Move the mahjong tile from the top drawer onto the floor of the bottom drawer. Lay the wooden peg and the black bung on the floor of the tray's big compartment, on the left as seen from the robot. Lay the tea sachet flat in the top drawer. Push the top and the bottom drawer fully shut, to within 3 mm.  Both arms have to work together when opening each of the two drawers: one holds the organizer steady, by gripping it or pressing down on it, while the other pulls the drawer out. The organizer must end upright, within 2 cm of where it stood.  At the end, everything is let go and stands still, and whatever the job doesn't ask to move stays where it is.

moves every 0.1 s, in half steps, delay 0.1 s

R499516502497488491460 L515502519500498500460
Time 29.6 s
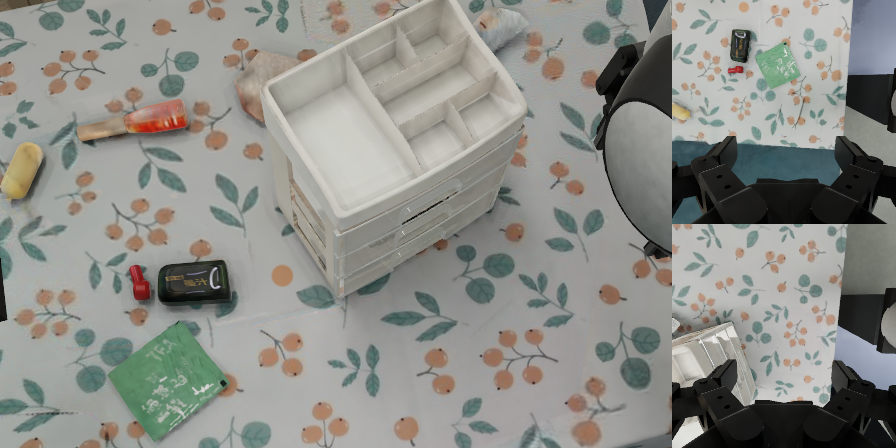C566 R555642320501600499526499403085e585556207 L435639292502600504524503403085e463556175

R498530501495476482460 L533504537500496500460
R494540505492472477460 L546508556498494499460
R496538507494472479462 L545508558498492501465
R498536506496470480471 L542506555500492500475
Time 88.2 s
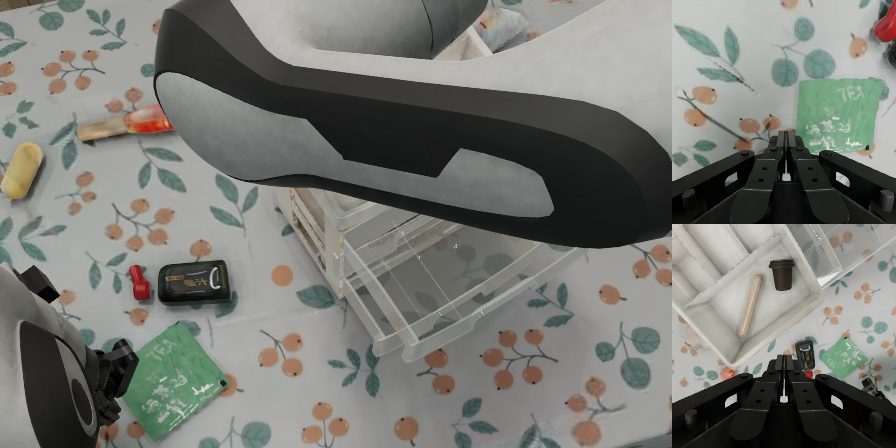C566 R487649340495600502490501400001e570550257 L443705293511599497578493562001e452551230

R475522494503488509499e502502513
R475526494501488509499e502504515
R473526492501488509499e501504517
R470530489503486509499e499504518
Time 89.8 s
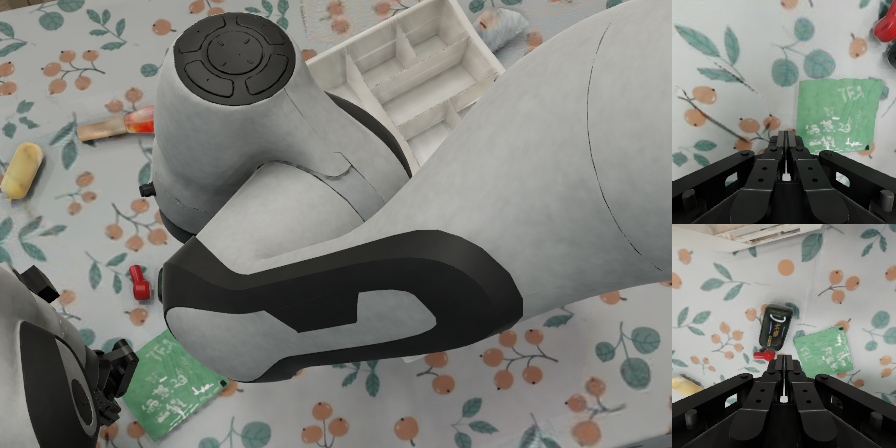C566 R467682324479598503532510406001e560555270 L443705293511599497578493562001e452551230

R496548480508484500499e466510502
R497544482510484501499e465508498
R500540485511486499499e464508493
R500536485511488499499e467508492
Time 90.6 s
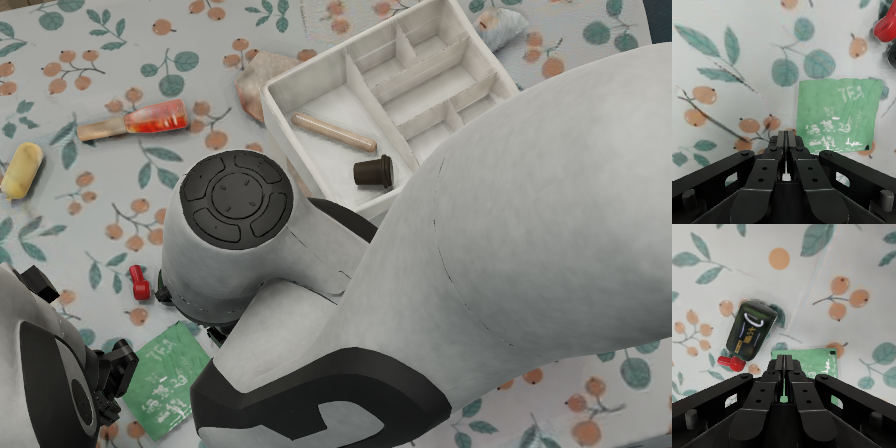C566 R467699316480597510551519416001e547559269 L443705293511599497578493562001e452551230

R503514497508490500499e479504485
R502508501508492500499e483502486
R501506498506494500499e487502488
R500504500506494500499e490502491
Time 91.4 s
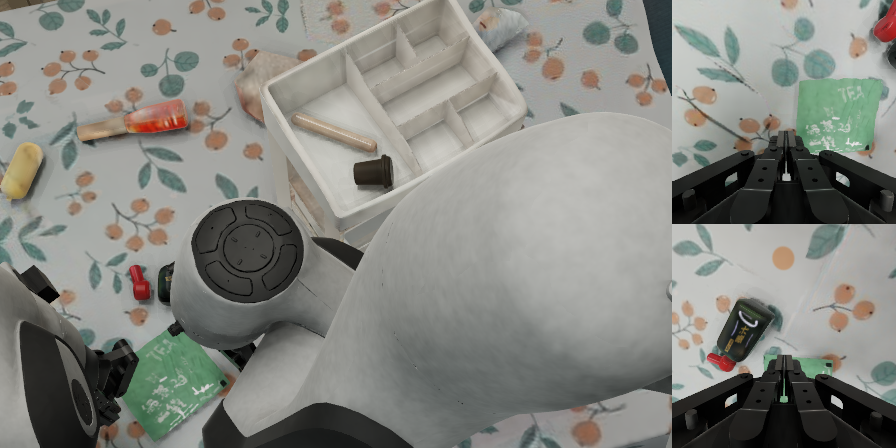C566 R468703315479597515558525423001e541560265 L443705293511599497578493562001e452551230

hold
hold
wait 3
R500514500 L502512501
R500528500502498499499 L503524503
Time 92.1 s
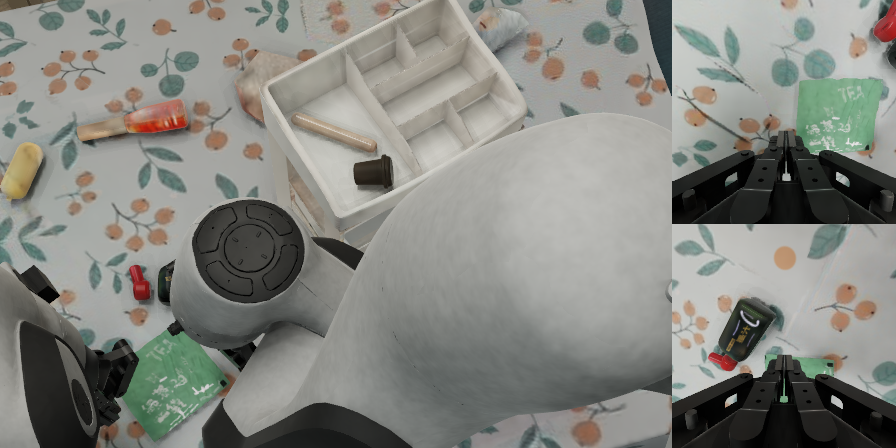C566 R468703315479596516558525423001e541560265 L443705293511599497578493562001e451551231

R500540500 L503534505
R496536501 L502532507
R497520503 L501518504
R497514503 L499514504
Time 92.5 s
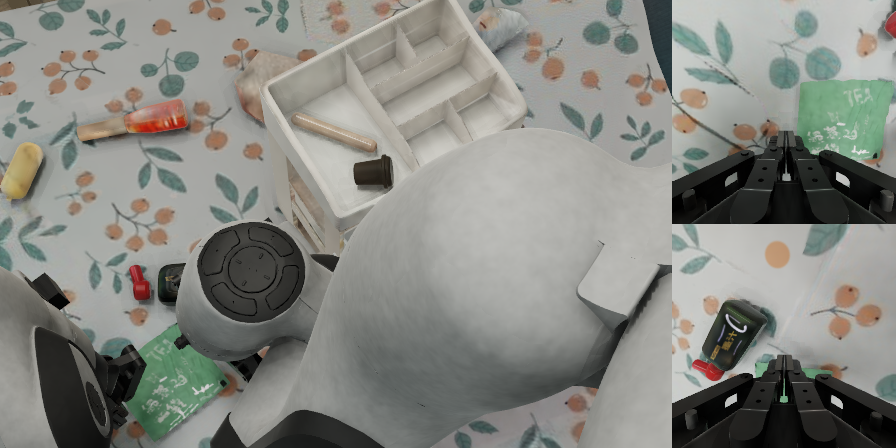C566 R468709314479596516559526424001e536563267 L443711293511599497578493562001e450553237

R498516501 L499514504
R498518501 L499518502
R498516501 L499516502
R498512501 L499512504
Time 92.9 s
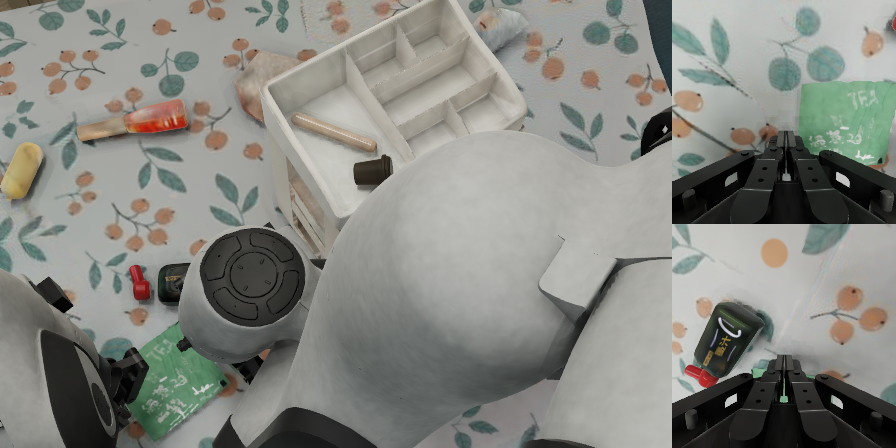C566 R468713315479596516559526424001e534565268 L443713293511599497578493562001e449554240

R498512499 L499510504
R498510501 L499510504
R498506501 L499508502
R498504501 L498508501
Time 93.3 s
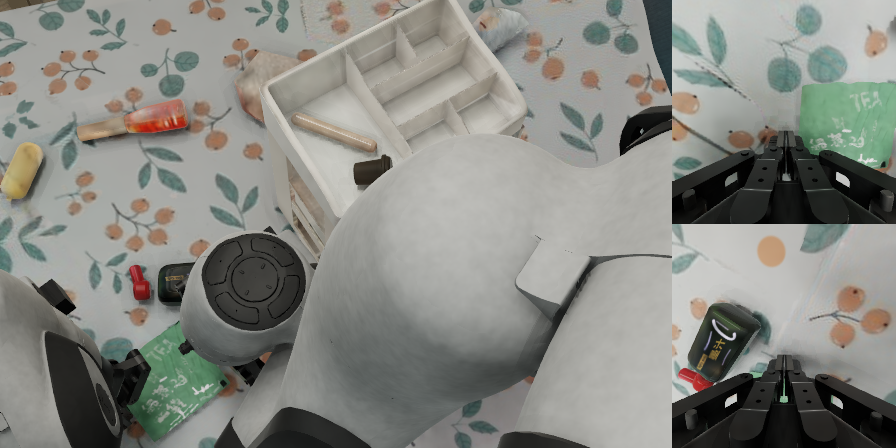C566 R468714315479596516559526424001e532567269 L443715294511599497578493562001e449555242

R500506500 L497506503
R498506499 L497506503
R498506499 L499506504
R498504501 L499506502
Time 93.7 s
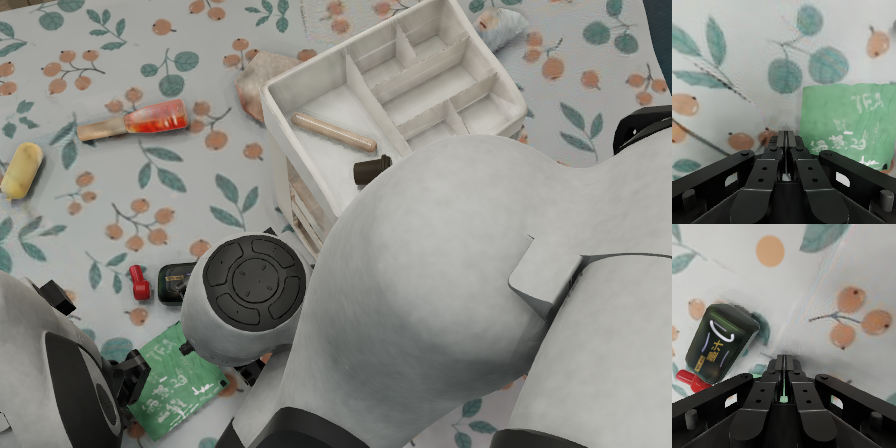C566 R468715315479596516559526424001e532567269 L443715294511599497578493562001e448555243

L499504502
L499504502
L499504502
L499504502
L499504502
L499504502
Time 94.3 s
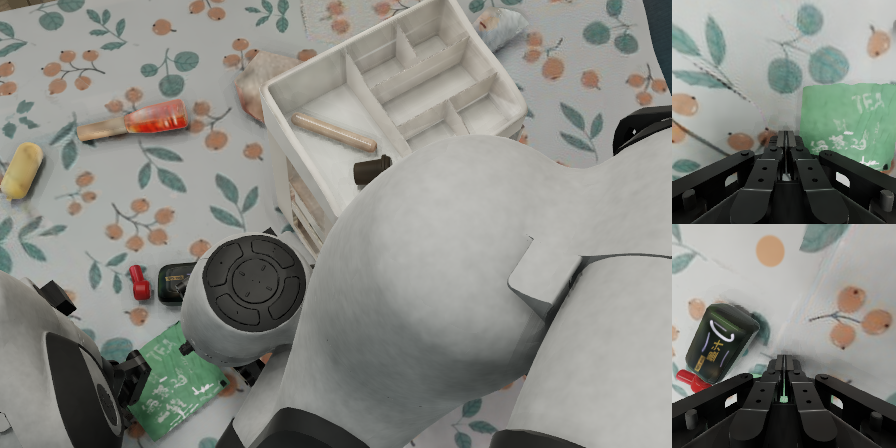C566 R468715315479596517559526424001e532567269 L443715294511599497578493562001e448555243

L499504502
R498502501 L499502502
R498500501 L501500502
L505500506
L506500508
L508500509
L508502507
L508502507
L508502507
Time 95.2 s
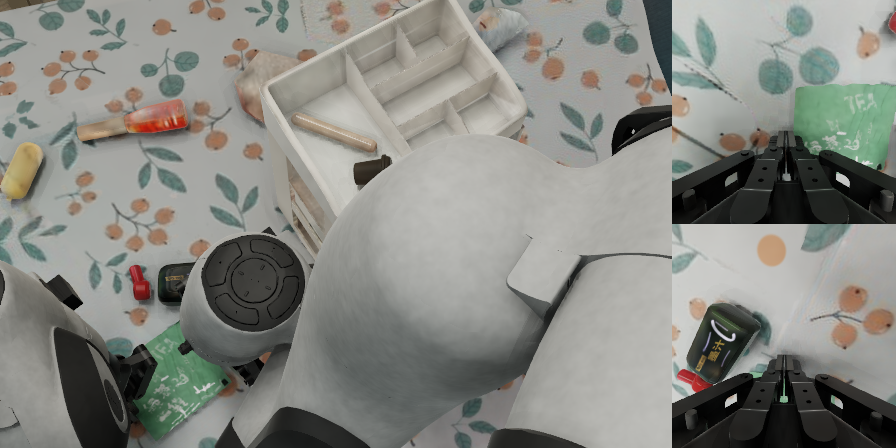C566 R467715315479596517559526424001e532567269 L445715295511599497578493562001e449555243

L506502506
L508502509
L512502510
L513502512
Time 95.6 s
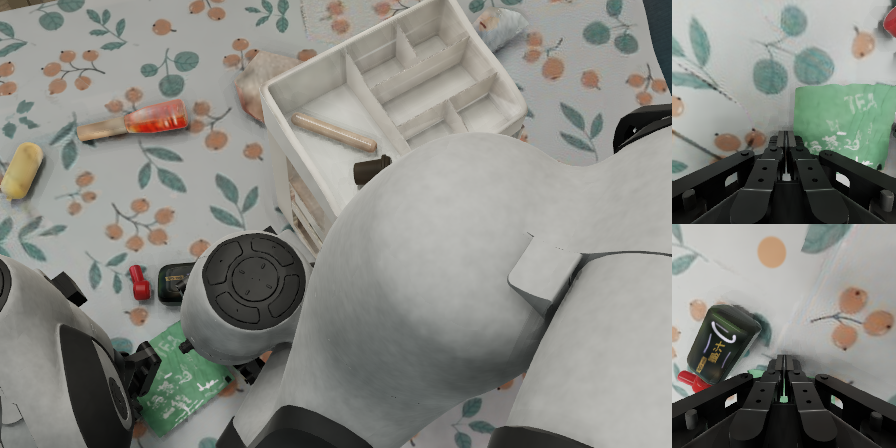C566 R468715315479596517559526424001e532567270 L446715296511599497578493563001e449556244

R497500495 L515502513
R497498495 L517502514
R495498494 L518502516
R494498492 L518502516
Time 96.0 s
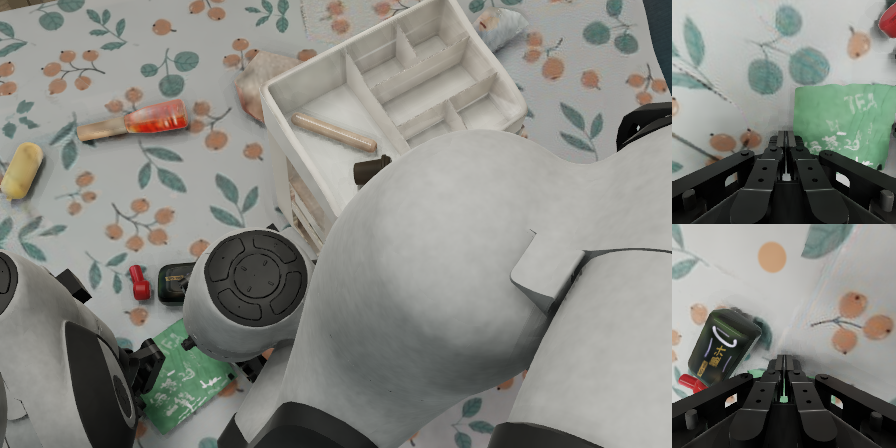C566 R469715316479596517559526423001e532567270 L447715297511599497578493563001e449556244

R491496489 L517500514
R489496488 L515500513
R489492488 L513498512
R489490488 L513494512
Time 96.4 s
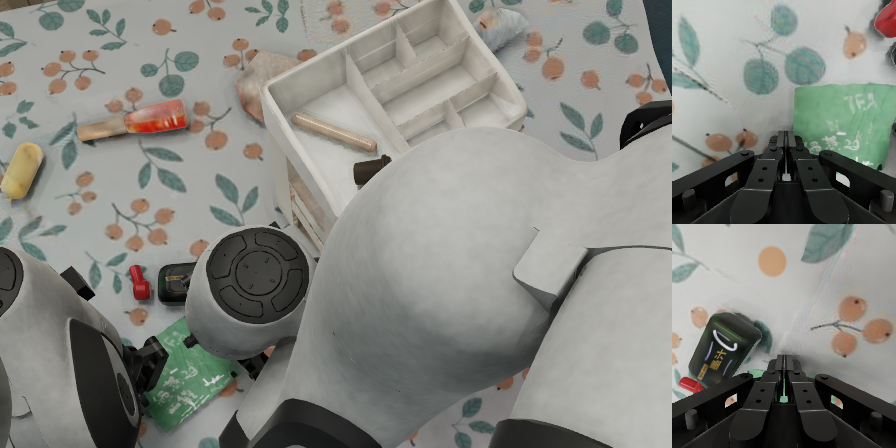C566 R469715316480596517559526423001e532567270 L447715297511599497578494563001e450556244

R489486488 L513490512
R487482488 L511484512
R487476488 L512478510
R486472485 L510474509
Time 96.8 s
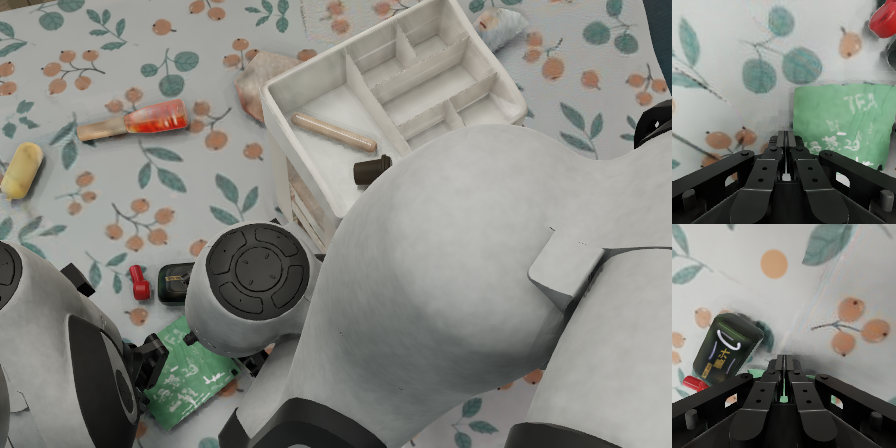C566 R469713317480597517559526423001e534566269 L448714297511599497578494563001e450555242

R488470486 L512470510
R488468486 L512468510
R487468488 L512468510
R488468486 L512466510
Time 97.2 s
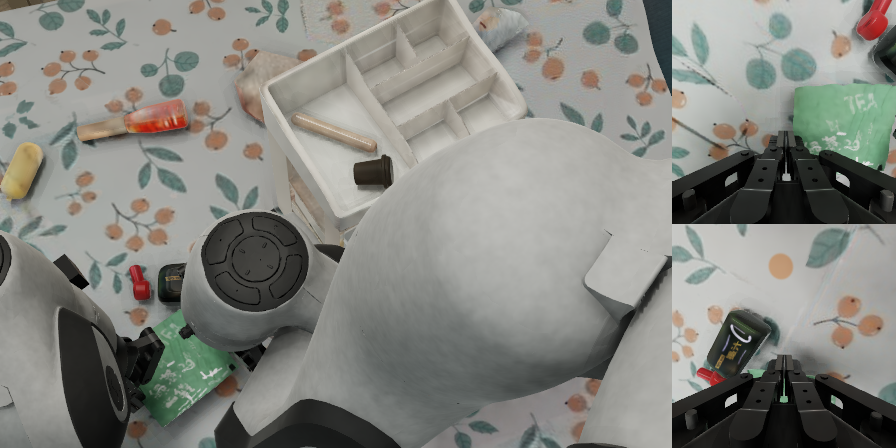C566 R469708317480596517559526423001e537563267 L448708297511599497578494563001e451553237

R488480486 L510478509
R488492486 L512490510
R488500486 L512500510
R487498488 L511498512
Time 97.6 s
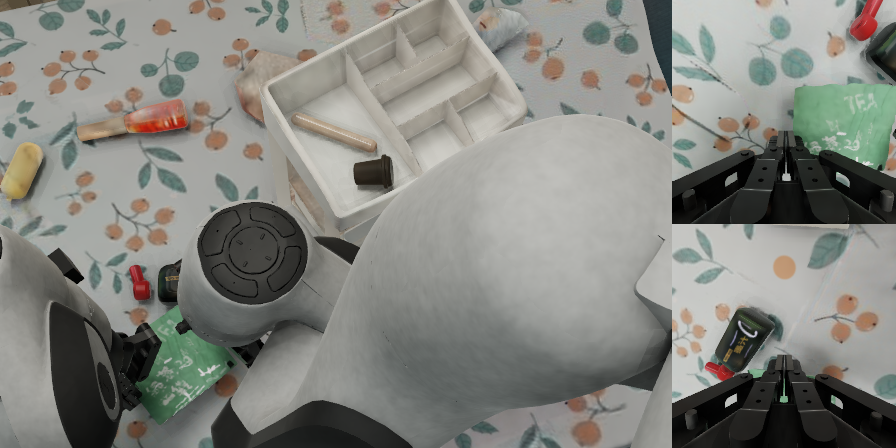C566 R469705316480597517559526423001e540561265 L448705297511599496578494563001e453551232

R486498490 L511498512
R486498490 L509498511
R486498490 L509498511
R486498490 L509498511
R499480483 L523480507
R511462476499500504499 L535462502
R528436469499502504499 L550436494502504501499
R536426465499504502499 L555426490
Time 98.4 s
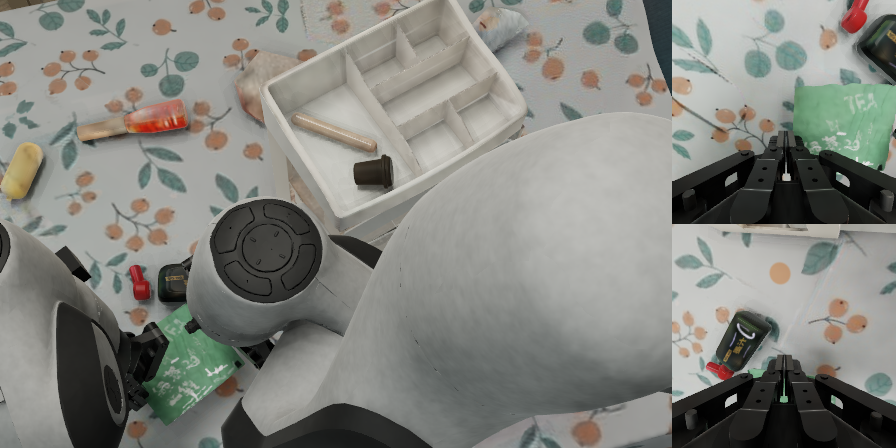C566 R473701315480596517558526423001e545558263 L451701296511599497578494562001e454550226

R537426461 L558426488502504501499
R536428463499504502499 L558428488502504499499
R537430467 L559430493501504498499
R538432470499504502499 L562432496501504498499
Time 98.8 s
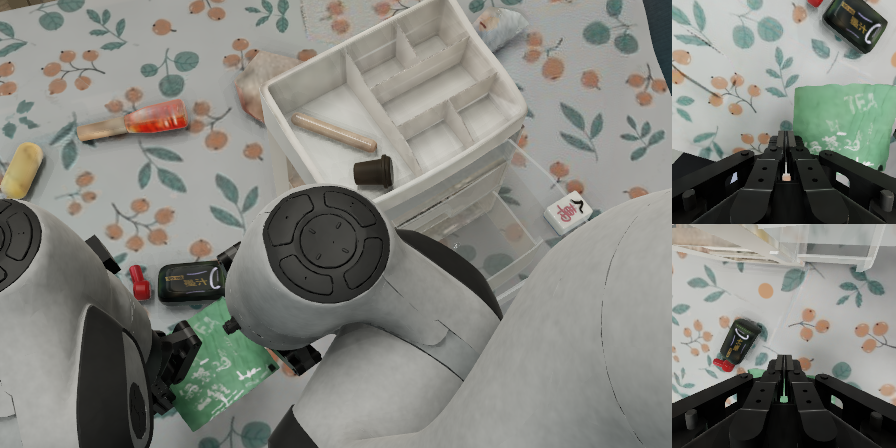C566 R483686311480596517556526421001e562550252 L460687292510599497580494559001e460548206

R543438476 L566436502502504501499
R546442481499504502499 L567440506502504499499
R546450487 L568448510
R545456491499502502499 L569454515501502498499
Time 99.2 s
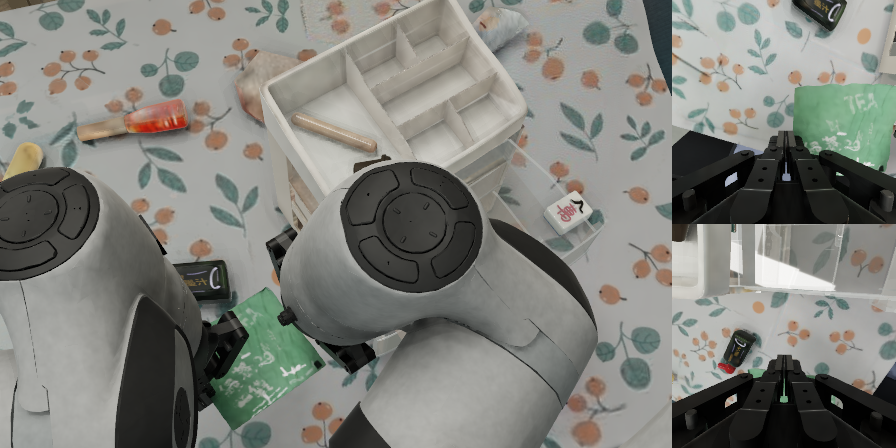C566 R494674308481597518553526419001e579548240 L471675291510599496582494557001e462550192

R544466499 L568464523502504499499
R546470501499502502499 L570468526
R546476508 L570474530
R547480510 L572478532501502498499
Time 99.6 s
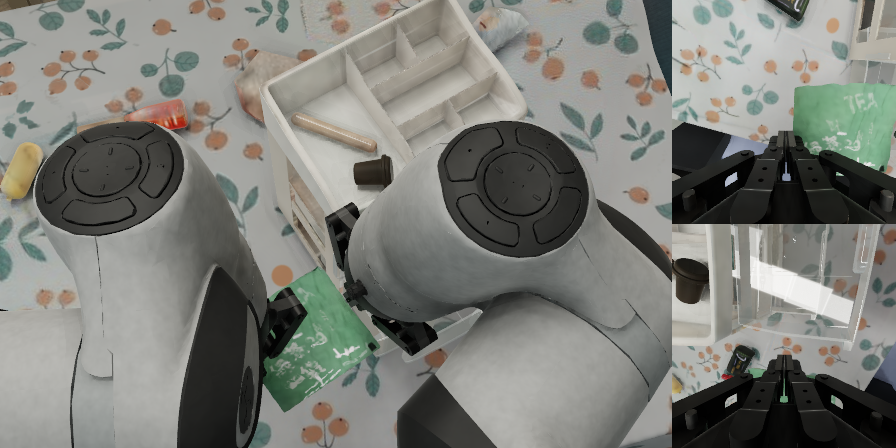C566 R506667311481597518551525418001e591550231 L482668293510599496584494555001e463550191

R546486514499502502499 L570484538
R545490516 L569488540
R542494519 L569492542501502498499
R544498522499500504499 L568496544
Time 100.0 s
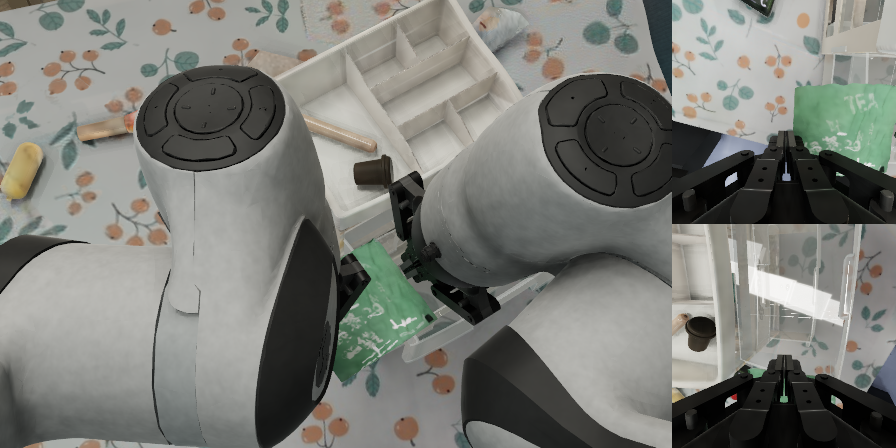C566 R518665316482597519550525417001e597552226 L494665299510599495584494553001e463549199

R543500524 L568498546
R541500523499500504499 L568498546502502499499
R541500523499502502499 L567498548
R537500522 L564498545
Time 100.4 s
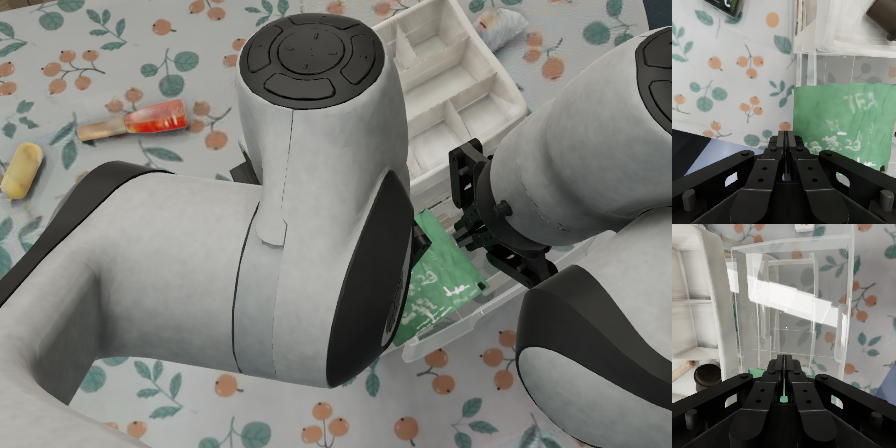C566 R530665323482596519548526416001e599553224 L506665307510599495585494552001e464548209

R518500510 L544498532
R510502507 L537498528
R510500507 L535498528502502499499
R516502509 L543498530
